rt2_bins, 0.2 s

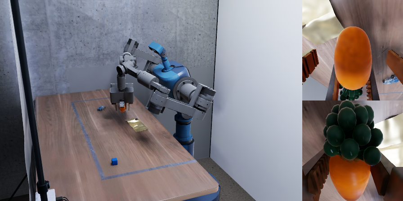R 425 -14 86, 6 20 -98, -96 27 -1, 33. L 434 19 90, -10 -35 -93, 97 -26 0, 68. Base. Camera 857 1716 778, -32 -88 -34, -94 34 0

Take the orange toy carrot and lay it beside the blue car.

0 128 128 128 128 128 128 255 127 129 132 127 128 128 0 128 128 128
